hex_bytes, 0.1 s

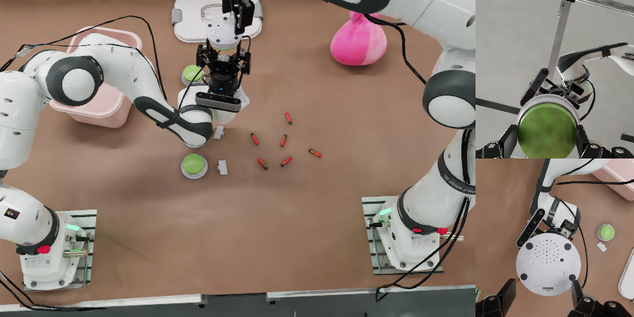R -16 691 627, -5 100 -7, -40 4 92, 65. L -38 751 617, 4 -100 1, 98 4 -17, 66. Camera 1195, -1 92 39, 100 1 0

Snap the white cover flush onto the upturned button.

8008008008008008003C28048077FE7F47F07FDAC6
